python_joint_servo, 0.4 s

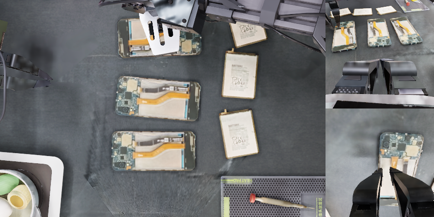R joints -17 39 -18 -3 80 157, 148 -11 30, 1 -20 -98, -99 -14 2, 10. L joints 42 -14 78 70 -47 -27, 39 195 82, -17 -85 -49, -98 19 0, 0. Camera -26 -17 865, 2 2 -100, 0 -100 -2
right.servo_j([-0.292, 0.687, -0.312, -0.060, 1.388, 2.744])
right.gripper.move(0.010)
left.servo_j([0.731, -0.244, 1.367, 1.224, -0.826, -0.471])
left.gripper.move(0.000)

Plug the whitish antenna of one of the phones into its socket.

right.servo_j([-0.228, 0.606, -0.209, -0.082, 1.337, 2.253])
right.gripper.move(0.009)
